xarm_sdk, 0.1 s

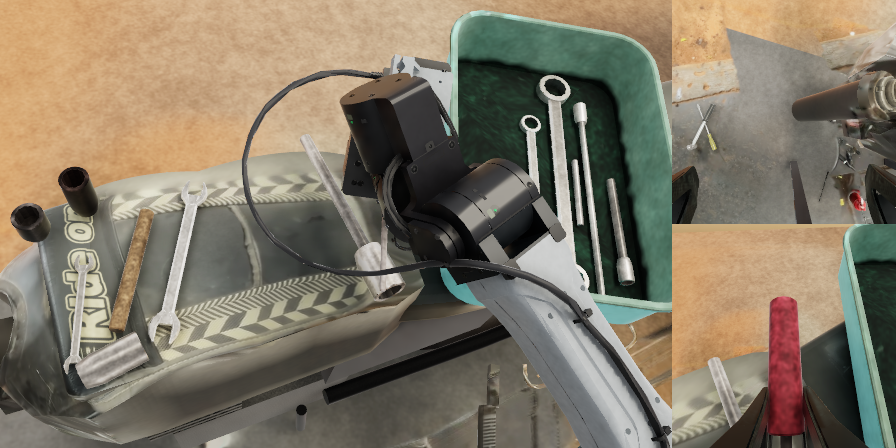R 395 -229 220, 74 -23 -63, -31 -95 -2, 20. L 280 358 168, 46 1 -89, -1 -100 -1, 98. Camera 60 -7 752, 42 -24 -88, -26 -96 13
right.set_servo_cartesian([394.9, -229.3, 220.1, -177.9, -51.1, -19.9])
right.set_gripper_position(177)
left.set_servo_cartesian([280.4, 358.0, 168.3, -179.0, -27.3, -1.1])
left.set_gripper_position(850)

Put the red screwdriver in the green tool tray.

right.set_servo_cartesian([397.1, -262.0, 202.7, -181.2, -48.9, -15.9])
right.set_gripper_position(0)
left.set_servo_cartesian([280.5, 357.8, 168.4, -179.1, -27.3, -1.0])
